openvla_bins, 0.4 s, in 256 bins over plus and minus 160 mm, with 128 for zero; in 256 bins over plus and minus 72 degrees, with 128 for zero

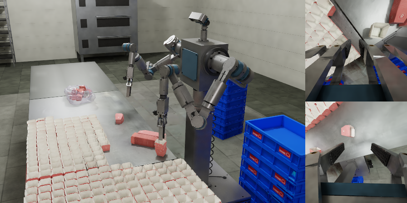R -179 -40 2255, -10 99 12, 3 -12 99, 78. L 48 190 1647, -4 97 23, 32 -20 93, 23. Camera 906, 0 -94 -34

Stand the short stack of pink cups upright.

104 155 120 115 197 131 213 127 128 117 128 127 127 65
